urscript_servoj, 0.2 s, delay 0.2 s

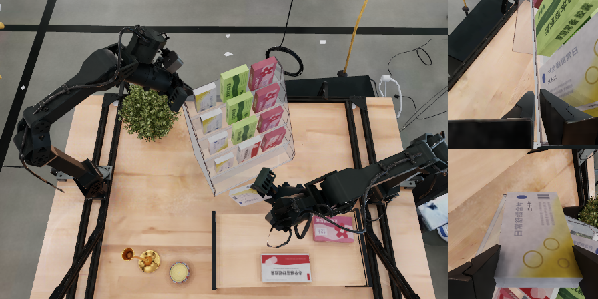R joints 23 90 81 -48 31 -48, -61 -68 239, 32 62 -72, 35 63 69, 53. L joints 41 84 92 -55 19 -1, 195 126 323, 15 -71 -69, -86 -44 27, 3. Camera -291 17 1058, 39 2 -92, 2 -100 -1
servoj([0.4055, 1.5705, 1.4106, -0.8354, 0.5452, -0.8361]) # right
rq_move(85) # right
servoj([0.7119, 1.4740, 1.6070, -0.9599, 0.3384, -0.0224]) # left
rq_move(246) # left

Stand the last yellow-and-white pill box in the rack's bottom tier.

servoj([0.2446, 1.8762, 1.6871, -1.0430, 0.4498, -1.4254]) # right
rq_move(106) # right
rq_move(255) # left
